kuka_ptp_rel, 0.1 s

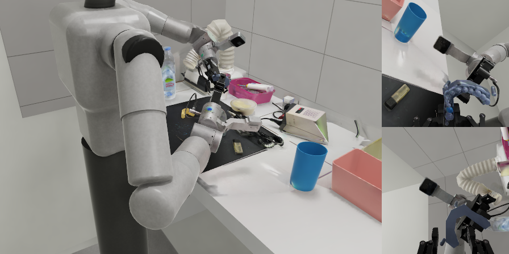R joints -17 40 -29 -121 130 11 18, 352 -34 226, 68 70 23, -6 37 -93, 43. L joints -86 40 107 -77 -90 28 -66, 380 9 191, -33 -89 -32, -74 3 67, 15. Camera -266 -888 638, 45 75 -48, 86 -51 0

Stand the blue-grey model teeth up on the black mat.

R: PTP_REL {A1 0.60, A2 1.31, A3 0.43, A4 0.23, A5 -2.13, A6 0.20, A7 -0.16}
R: GRIP(46.1)
L: PTP_REL {A1 -1.39, A2 1.44, A3 0.61, A4 -1.23, A5 1.40, A6 1.21, A7 0.38}
L: GRIP(0.0)
